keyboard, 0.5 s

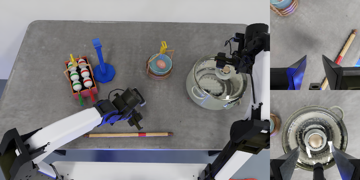R 391 631 421, 6 95 30, 98 0 -22, 71. L 11 739 276, 34 87 35, 56 11 -82, 36. Camera 852, 2 89 45, 100 -2 0

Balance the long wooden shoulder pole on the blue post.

L> d36 f11 s24 k3 e11 j2 x1
